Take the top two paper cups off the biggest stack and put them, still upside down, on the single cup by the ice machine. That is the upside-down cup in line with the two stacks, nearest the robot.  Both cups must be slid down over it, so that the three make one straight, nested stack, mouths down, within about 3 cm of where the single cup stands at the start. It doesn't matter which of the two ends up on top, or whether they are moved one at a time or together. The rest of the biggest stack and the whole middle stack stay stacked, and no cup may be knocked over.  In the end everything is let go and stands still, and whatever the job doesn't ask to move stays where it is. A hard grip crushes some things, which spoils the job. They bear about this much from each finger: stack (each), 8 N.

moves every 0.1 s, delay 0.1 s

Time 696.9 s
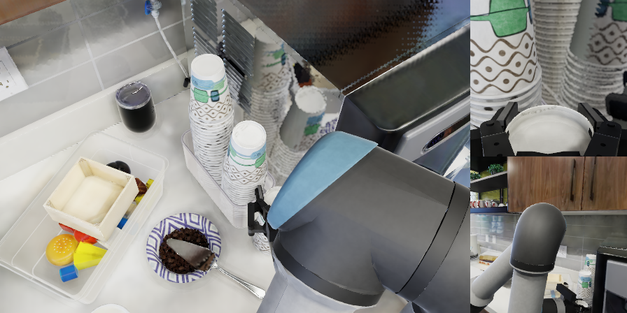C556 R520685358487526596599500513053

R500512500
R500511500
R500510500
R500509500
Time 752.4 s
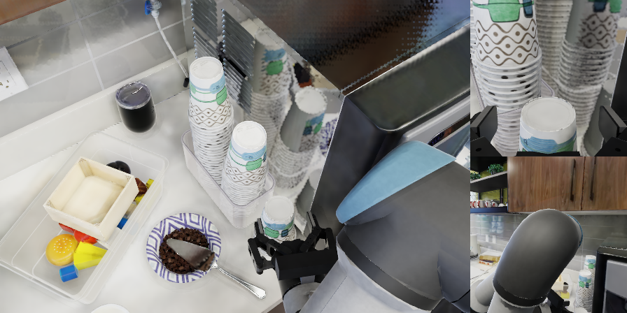C556 R523684342487526596599500514085

R500498496
R500498496
R500499495
R500499495
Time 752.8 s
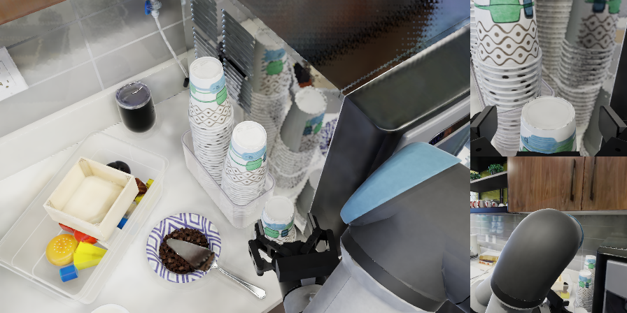C556 R523684341487526596599500514085

R500499495
R500498496
R500499497
R500499498
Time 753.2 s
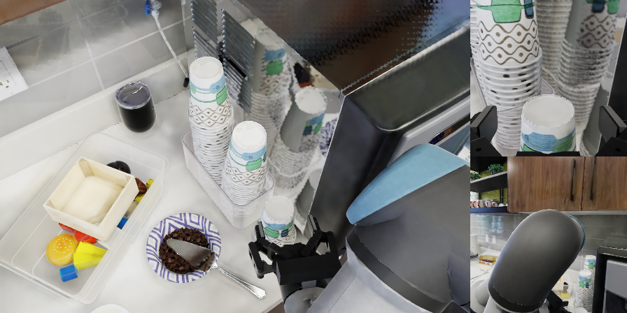C556 R523684340487526596599500514085

hold
hold
hold
hold
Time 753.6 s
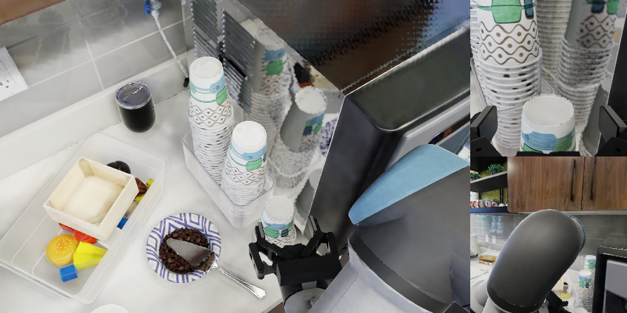C556 R523684340487526596599500514085

hold
hold
hold
hold
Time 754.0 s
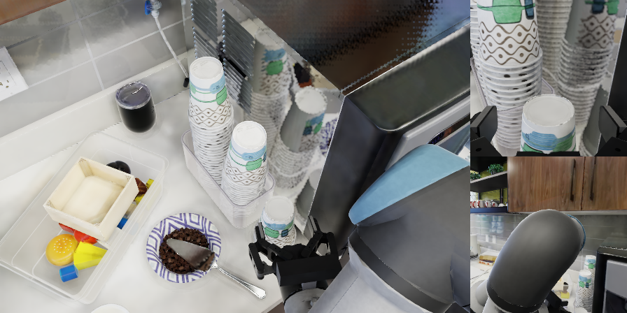C556 R523684340487526596599500514085

hold
hold
hold
hold
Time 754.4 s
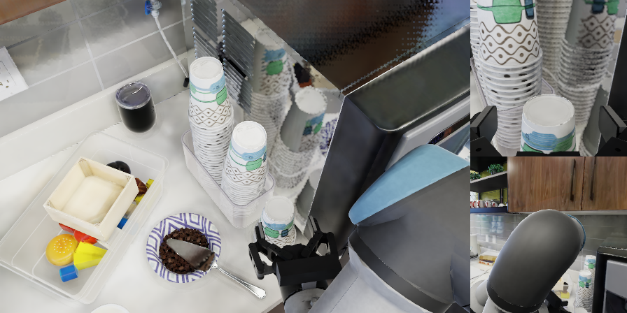C556 R523684340487526596599500514085

hold
hold
hold
hold
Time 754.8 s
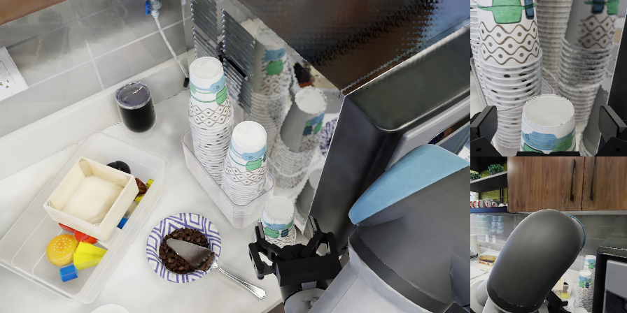C556 R523684340487526596599500514085

done
